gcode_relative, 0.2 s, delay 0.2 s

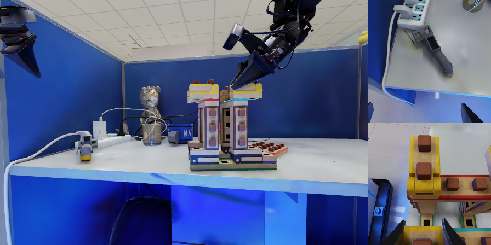R 332 -135 186, -3 75 -66, 100 3 -1, 31. L 292 318 216, 76 -5 -65, -7 -100 0, 77. Camera -54 -23 124, 100 1 -4, 1 -100 -1

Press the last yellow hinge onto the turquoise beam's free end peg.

T1 G91 G1 X2.2 Y3.9 Z11.1 A2.2 B-1.4 C-0.2 S20.4
T2 G91 G1 X0.0 Y0.0 Z0.0 A0.0 B0.0 C0.0 S77.7
